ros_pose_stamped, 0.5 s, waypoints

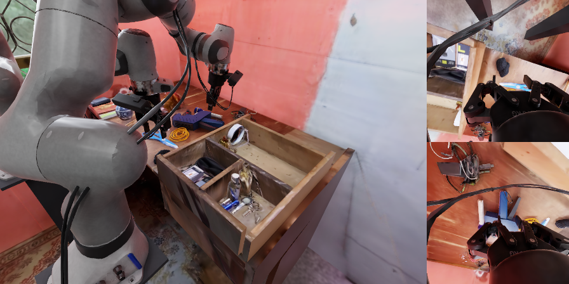R 632 -54 117, -6 14 -99, -93 -37 0, 45. L 301 -67 120, 1 0 -100, -22 98 0, 77. Camera -49 -660 538, 62 54 -57, 66 -75 1
right_pose: {position: {x: 0.6322, y: -0.0537, z: 0.1167}, orientation: {x: -0.824, y: 0.562, z: 0.065, w: 0.043}}
right_gripper: {position: 0.0451}
left_pose: {position: {x: 0.3013, y: -0.0673, z: 0.1201}, orientation: {x: -0.109, y: 0.994, z: 0.002, w: 0.005}}
left_gripper: {position: 0.0773}

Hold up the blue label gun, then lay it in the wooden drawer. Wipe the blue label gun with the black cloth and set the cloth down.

right_pose: {position: {x: 0.6338, y: -0.0470, z: 0.0822}, orientation: {x: -0.827, y: 0.557, z: 0.063, w: 0.041}}
right_gripper: {position: 0.0449}
left_pose: {position: {x: 0.3036, y: -0.0772, z: 0.0941}, orientation: {x: -0.113, y: 0.994, z: -0.002, w: -0.002}}
left_gripper: {position: 0.0776}
